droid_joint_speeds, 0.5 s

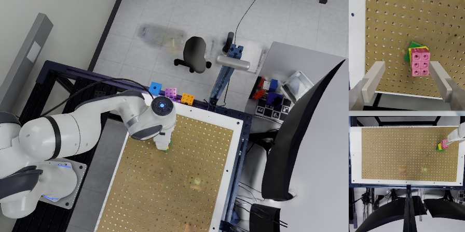R joints 24 10 15 -127 -5 137 79, 428 338 154, 1 -1 -100, 14 -99 1, 79. Camera 530 105 1236, -8 28 -96, 96 26 0

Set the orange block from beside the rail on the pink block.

[0.35, 0.73, -0.06, 0.88, -0.16, -0.16, 0.58, 0.00]
